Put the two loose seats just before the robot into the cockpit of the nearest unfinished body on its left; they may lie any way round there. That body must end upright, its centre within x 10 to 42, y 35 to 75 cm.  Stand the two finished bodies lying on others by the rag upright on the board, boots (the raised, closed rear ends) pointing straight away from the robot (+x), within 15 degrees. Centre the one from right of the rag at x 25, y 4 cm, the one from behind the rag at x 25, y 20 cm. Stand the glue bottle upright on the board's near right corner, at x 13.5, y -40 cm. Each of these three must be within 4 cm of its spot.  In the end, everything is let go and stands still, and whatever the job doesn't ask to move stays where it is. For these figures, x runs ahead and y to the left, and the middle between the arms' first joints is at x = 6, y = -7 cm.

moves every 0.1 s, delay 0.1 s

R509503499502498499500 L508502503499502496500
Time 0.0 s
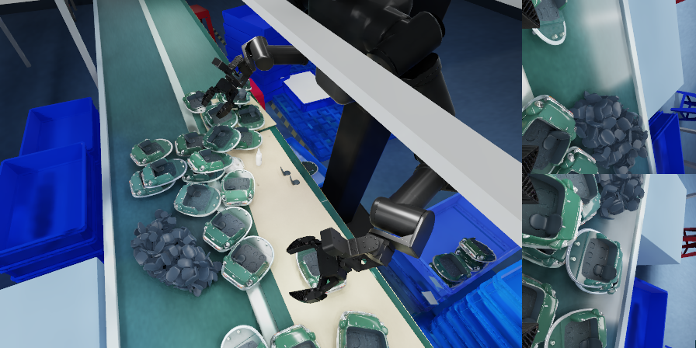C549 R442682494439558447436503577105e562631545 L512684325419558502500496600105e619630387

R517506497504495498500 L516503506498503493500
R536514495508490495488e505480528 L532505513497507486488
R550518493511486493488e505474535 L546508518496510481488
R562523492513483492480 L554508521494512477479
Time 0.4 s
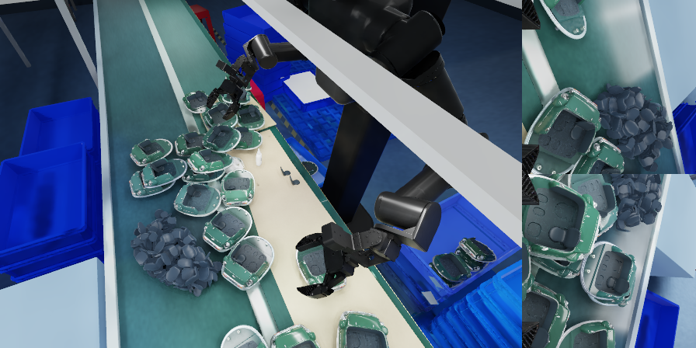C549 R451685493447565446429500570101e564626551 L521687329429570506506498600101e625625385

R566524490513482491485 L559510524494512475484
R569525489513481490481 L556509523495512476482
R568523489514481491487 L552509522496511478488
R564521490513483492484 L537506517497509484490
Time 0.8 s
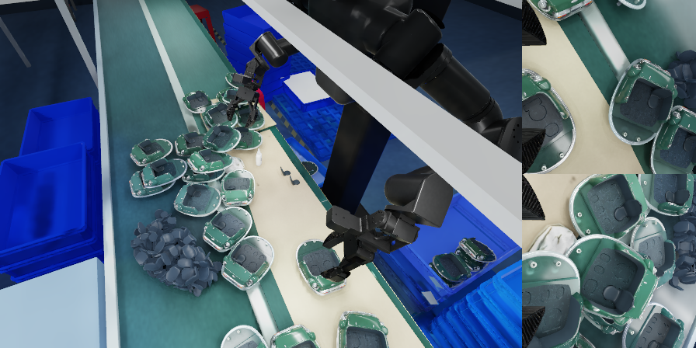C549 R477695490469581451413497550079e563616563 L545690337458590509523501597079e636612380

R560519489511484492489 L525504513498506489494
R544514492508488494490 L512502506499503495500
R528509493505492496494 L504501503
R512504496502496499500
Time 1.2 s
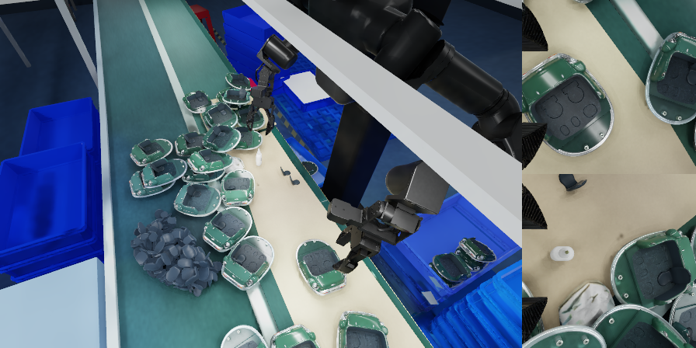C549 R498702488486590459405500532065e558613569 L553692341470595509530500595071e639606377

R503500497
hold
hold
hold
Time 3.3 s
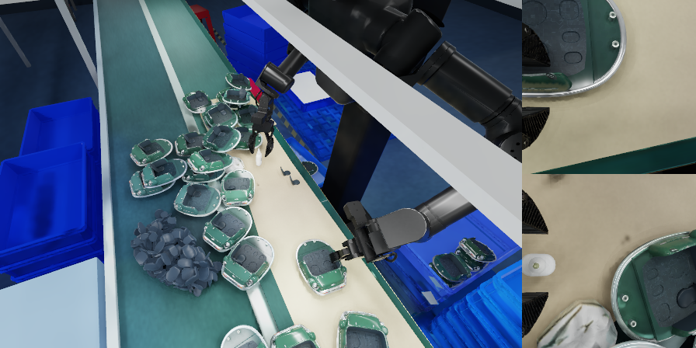C549 R498726478487591460405500531057e552626558 L564728355481596522596513525041e629601359

R499503498500500500460 L499503500500500500460
R499500499499500500460 L498500500500500500471
R499500499499500500471 L499500501500500500485
R500501500500501500479 L499500500500500501485
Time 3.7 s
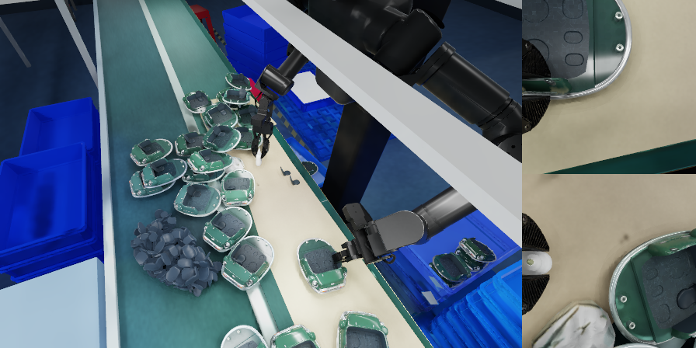C549 R497727477487591460405500531023e552627557 L564729355482596522596512525017e628603359

R500501500500501500479 L499500500500500501485
R500500500500500500479
R500493500 L499493500
R500486500 L499486500
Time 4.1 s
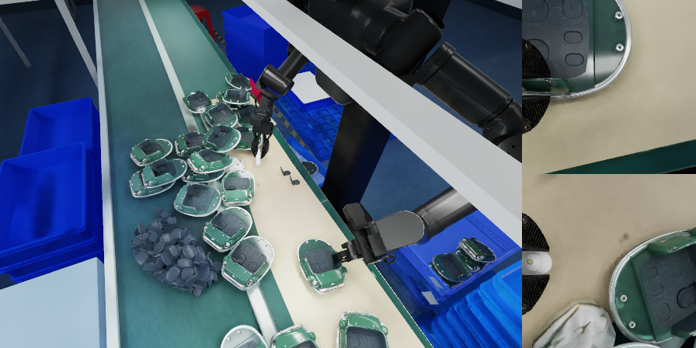C549 R497727477486591460405500532022e552627557 L565729355481596522596513525017e628602359

R499475499 L497476500
R499468500 L496469499
R499470499 L497472499
R499475499 L498477499
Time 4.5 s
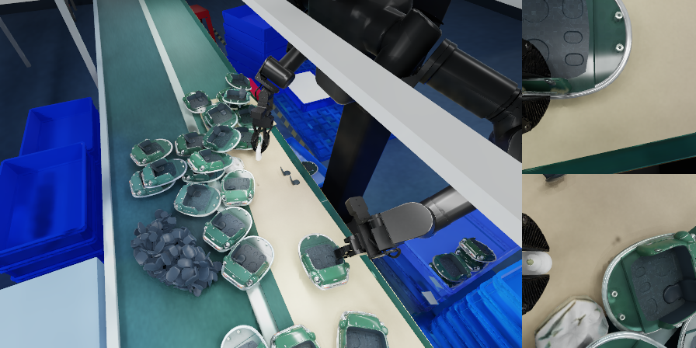C549 R497717477487591460405500532022e552625560 L565720356482596522596513526017e631596359

R500487499 L498487500
R499495499 L498495500
L498498500
L497498499
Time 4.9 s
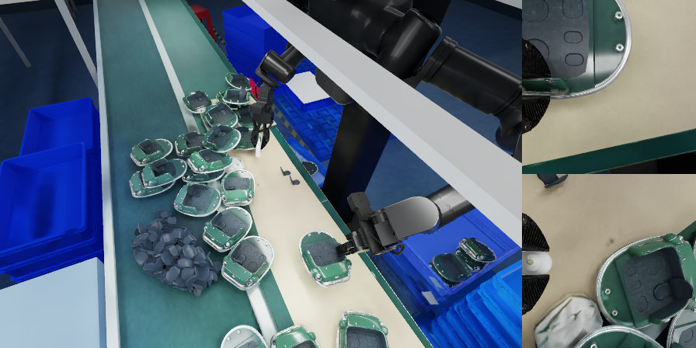C549 R497712477486591460405500532022e552624561 L565716356482596522596513525017e633593359

L497498499
L497498500
L498499500
hold
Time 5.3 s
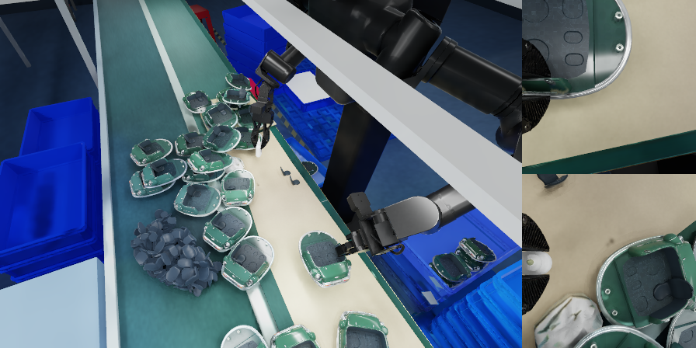C549 R497712477486591460405500532022e553623561 L565715355481596522596513525017e633593360

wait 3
R501500508500503500490 L499500500500496500490
R503500515500506500490 L499500500500492499490
R507500530500512500490 L498499501501485499490
R510500541500517499490 L497498502501480499490
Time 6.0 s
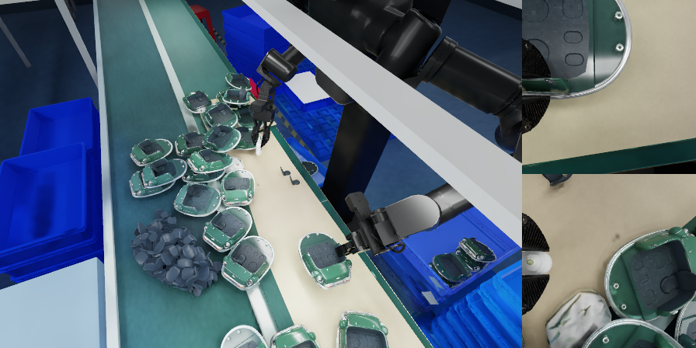C549 R497712481483590461407499538022e558620561 L564715355480596520593512534017e635595362

R514502556501521499490 L496499502501476499490
R514501562500524500490 L495498502501474499490
R517502566501525499490 L495498502501473500490
R517503567502524499490 L494498502501472500490
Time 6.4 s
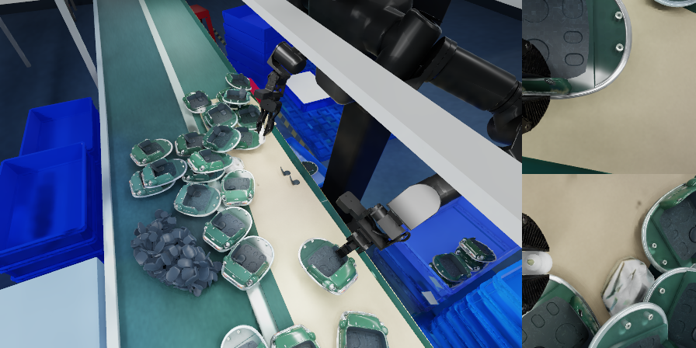C549 R502712502472590466423500564022e578609560 L564715356476596513575510565017e640600373

R514505558501521499490 L494498502501472499490
R512508550501518499490e515480497 L493497503501473499490
R507519531501511500490e498494507 L493498504501473500490
R505530518501505500490 L493499503501473500490
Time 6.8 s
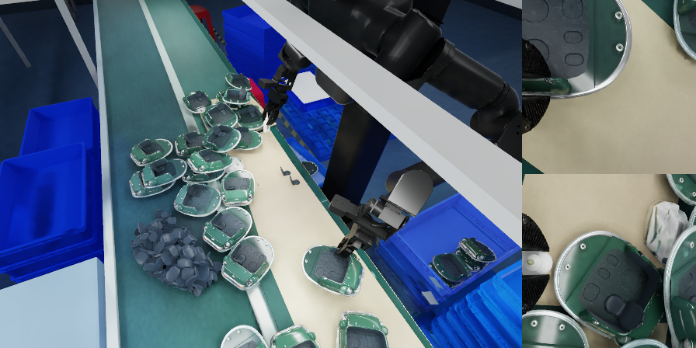C549 R506714523465590476443500582022e589600555 L563715356475597504542508590017e641608387

R502528504 L493499503502473500490
R500522499e487511507 L492498502501473500490
R499515498e486506511 L491499502501473500490
R500512499 L491500502501473500490
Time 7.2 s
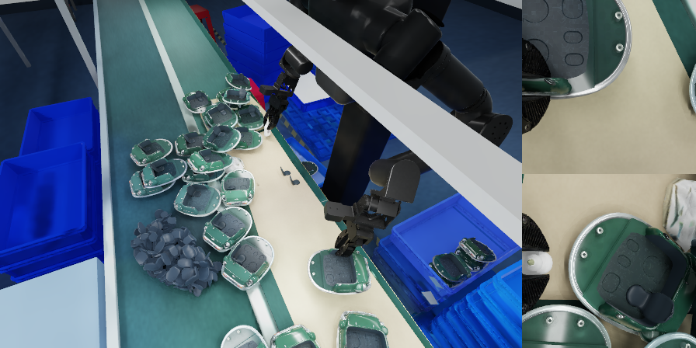C549 R507724526464590477446500584022e586603557 L562715356477597495503505600017e637618399

R500507499 L492502501501477500490
R499503499 L493503501501481500490
Re493498508 L495511499500489500490e486512508
Re492497510 L497519498499495500490e492506501
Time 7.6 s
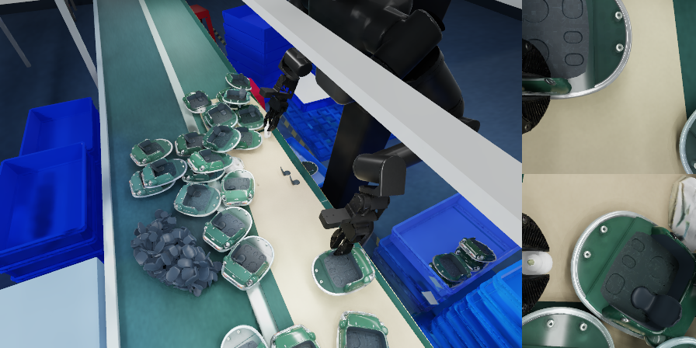C549 R507727526464590477446500584022e584604559 L559717357479597490473504596017e628627409

L501522499
R502501499 L501521501
L500517502
L500513501
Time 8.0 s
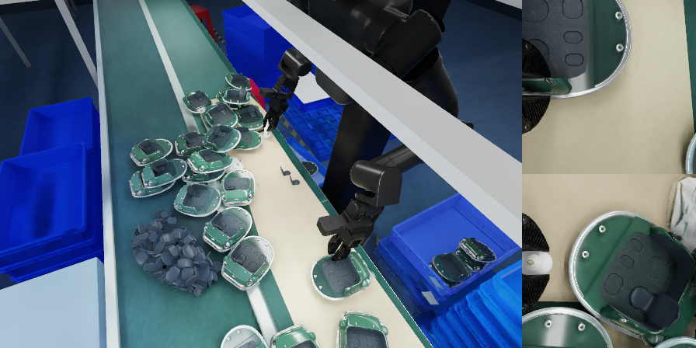C549 R507727525464590477446500584022e582604560 L559725357480597489470505595017e626629409

L500507500e502499492
Re496498505 L500503501e503498492
Re496498505
L502501501
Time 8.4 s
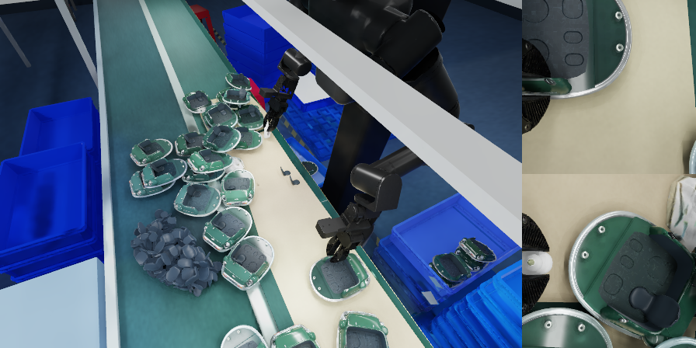C549 R507727525464590477446500584022e581603561 L559727357479597489469504595017e626629407

hold
hold
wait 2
R500500500500500500522 L501500500500500500517
R500500500500500500522 L501500500500500500517
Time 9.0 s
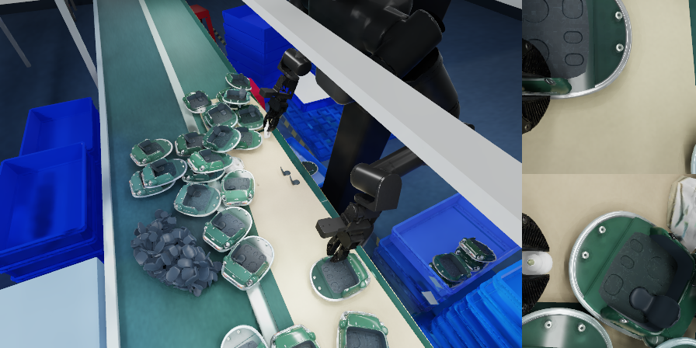C549 R507727525464590477446500584023e581603562 L559728357480597489470505595017e626629407

R500500500500500500519 L500500500500500500514
R500500500500500500508 L499500500500500500506
hold
hold
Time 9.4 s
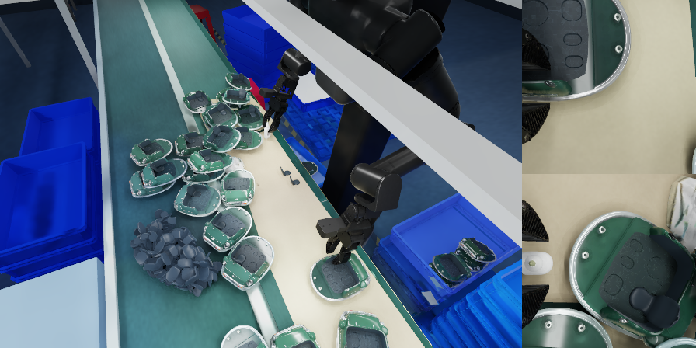C549 R507727525464590477446500584042e581603562 L559727356480597489470505595032e626629407

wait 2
R500491500 L500491501
R500483500 L500482501
R499466501 L499466502
R499453501 L500455502500501500500
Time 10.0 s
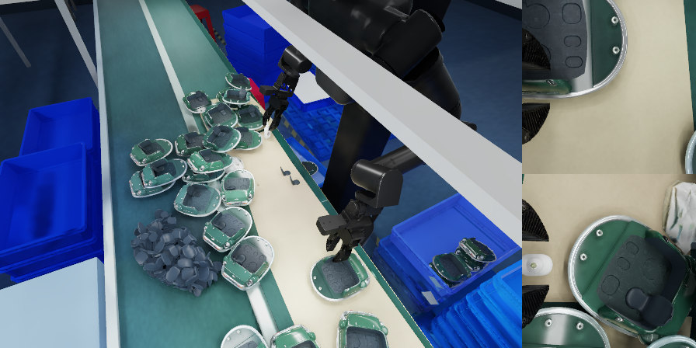C549 R507722525464590477446501584043e582599563 L559722357480597489470505595033e628628406

R496446501501501500500 L493461514502508501500e516485481
R495445500501502499500 L489473526503515500500e516484475
R482458496501508497500 L487486541505522499500
R471473493502515494500 L483494551507526500500
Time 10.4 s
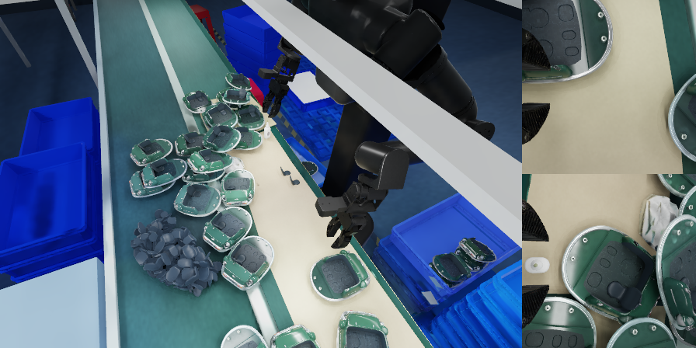C549 R507702525467592479450502586043e585592563 L556708364479598495484502599033e632623399

R455482487502520494500 L482497555508527500500
R446486484502523494500e455612439 L481497555508528500500
R440487481502525493500e425596458 L480498555507528500500
R437487482502526493500e415556495 L480499554507528500500
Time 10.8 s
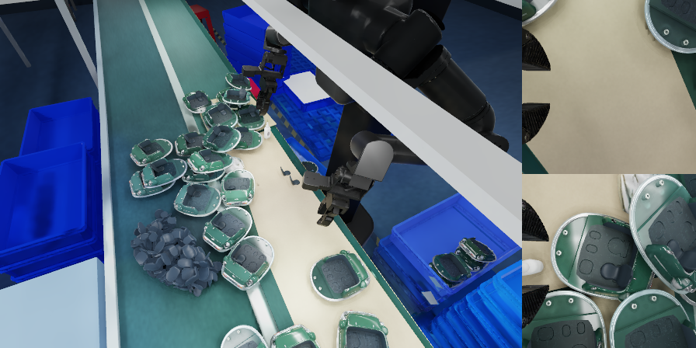C549 R495697520475596491476503597043e578617551 L549707385481597513523492597033e630619383

R441488487503530488500e409531519 L480501555508528500500
R435485485503536483500e392508545 L480503553507528500500
R436486488504540478500e372483563 L481506553507528500500
R445491494507541473500e359460564 L481507552507528500500
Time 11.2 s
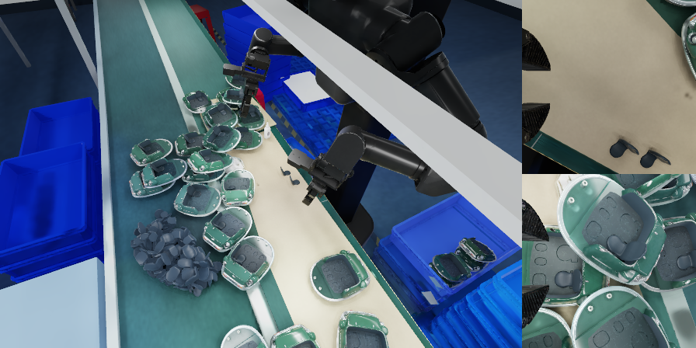C549 R475693512474596494501507600043e556627554 L541707408490595529559482579033e615623368

R456496500509537472500e367450547 L481510551506528500500
R461498505511535475500e381449526 L480511550506528500500
R467498511511527482500e412459511 L481511547506526500500
R473497510508518491500e445472501 L482512541505524501500
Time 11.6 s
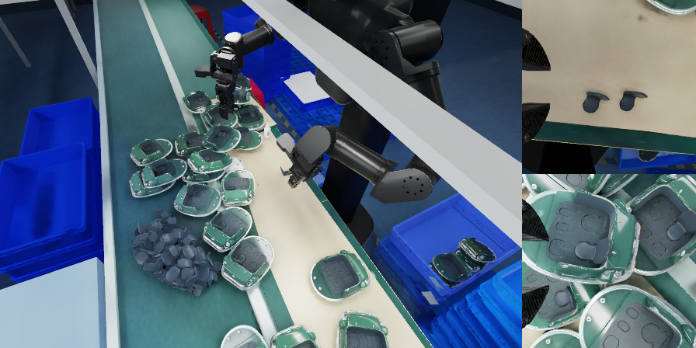C549 R460691507501600502540498592043e519617567 L534711430504591541584475548033e593629363

R484497503503506498500 L487510529503517500500
R496499497 L492507518501511500500
R498500499 L496504508501505500500
Re495492503 L499502503
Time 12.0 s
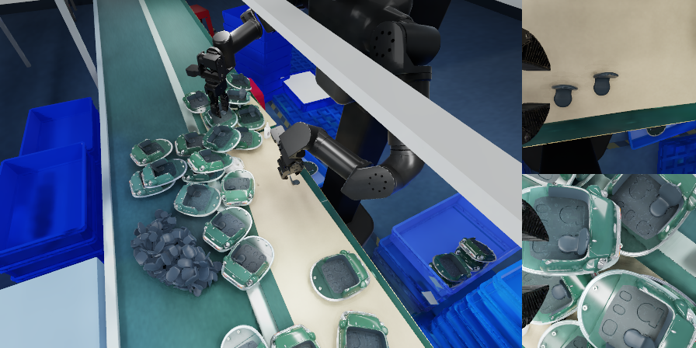C549 R454690509507600506549491586043e507610567 L529714441513590543592474527033e579632365

Re495492503
R499498499
hold
hold
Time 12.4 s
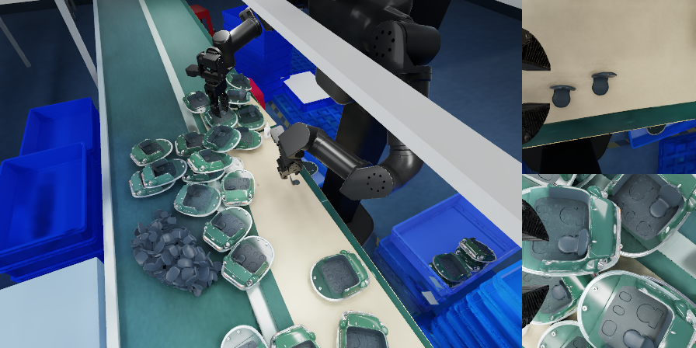C549 R454690508507600506549491587043e506609568 L529714441513589543593473527033e578632365

hold
hold
hold
hold
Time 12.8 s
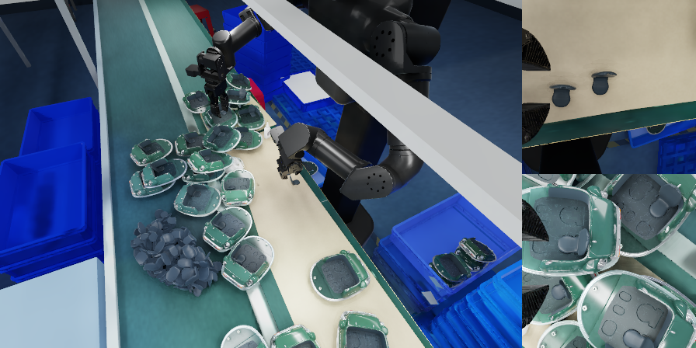C549 R454690508507600506549491587043e506609568 L529715441514589543593473527033e578632365

hold
R500509502500500501500 L501507503500501500500
R500518503501499502500 L502515507500502500500
R502532507502499502493 L505528512499504500496
R504541506501498502493e498502498 L507537516499505500500
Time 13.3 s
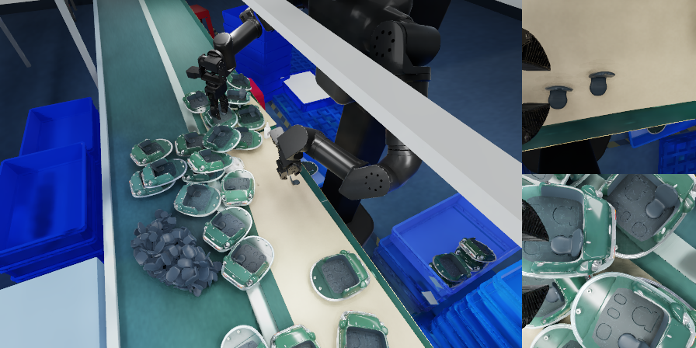C549 R453695509504600507549492587042e506609568 L529719443514589543593473525032e577633367

R508538507501499500495e497500498 L509535515500504499500
R508531507 L508529512
R506522504 L506522508
R507517502 L506516507
